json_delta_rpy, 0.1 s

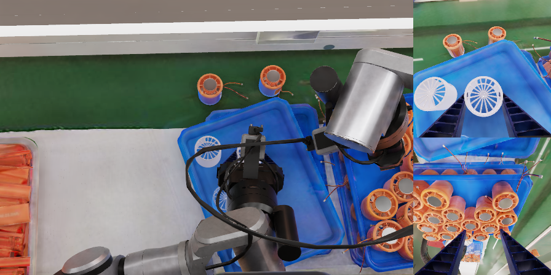R 380 -291 262, 4 -34 -94, 99 13 0, 57. L 393 -64 120, 74 -7 -67, -8 -100 1, 53. Camera 141 29 1126, 28 -1 -96, -2 -100 0

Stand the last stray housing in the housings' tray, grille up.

{"right": {"grip": 0.56}, "left": {"position": {"x": -0.3, "y": -1.1, "z": -4.4}, "rotation": {"roll": -0.1, "pitch": 0.0, "yaw": -0.1}, "grip": 0.40}}
